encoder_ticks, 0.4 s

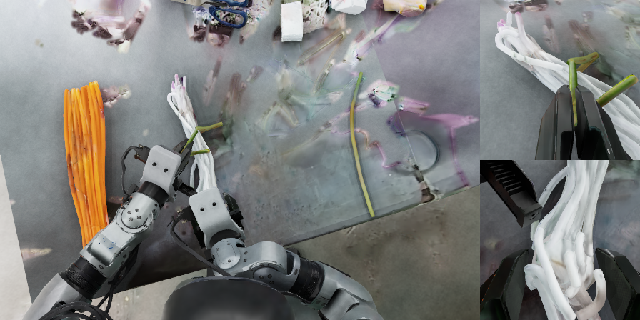R joints -33 -6 55 -18 64 49 -68, 206 60 14, 61 28 -74, 42 -91 0, 51. L joints -13 50 -30 -16 -43 10 10, 307 104 35, 83 -41 -39, -45 -89 0, 2. Camera 148 3 853, 16 1 -99, 4 -100 0
1675,1982,2669,1839,2778,2603,1273,51,1896,2614,1707,1868,1554,2164,2160,2

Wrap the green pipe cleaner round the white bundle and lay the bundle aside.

1678,1980,2673,1845,2780,2606,1273,11,1898,2608,1707,1862,1555,2158,2154,0
